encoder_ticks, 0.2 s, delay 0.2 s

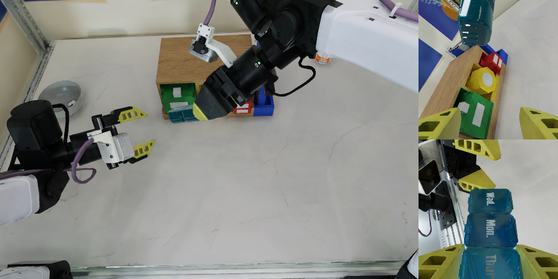R joints 36 106 98 -58 -43 -9, 277 40 221, -16 73 -66, 77 -33 -55, 39. L joints 1 72 20 30 61 63, 284 157 158, 45 -87 -20, -71 -22 -67, 46. Camera -41 14 619, 54 4 -84, -1 -100 -5
2462,3257,3167,1393,1561,1951,39,2055,2872,2279,2386,2744,2770,46

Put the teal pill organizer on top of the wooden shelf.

2390,3127,3189,1324,1609,1873,0,2130,2540,2369,1820,2700,2716,47
